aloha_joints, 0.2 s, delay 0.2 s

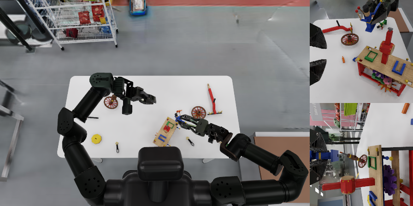R joints -80 -86 115 -126 120 12 -14, 382 -120 224, 43 84 -33, -88 47 4, 13. L joints -75 38 -71 -71 -16 -61 -50, 478 26 240, -2 -67 -74, 2 74 -67, 22. Camera 29 1 1346, 37 1 -93, 1 -100 -1
[-1.304, 0.658, -1.240, -1.244, -0.272, -1.063, -0.866, 0.23, -1.399, -1.498, 2.013, -2.194, 2.090, 0.208, -0.243, 0.14]

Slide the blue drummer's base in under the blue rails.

[-1.287, 0.697, -1.294, -1.273, -0.115, -0.992, -0.965, 0.23, -1.289, -1.538, 2.109, -2.183, 2.236, 0.478, -0.215, 0.00]
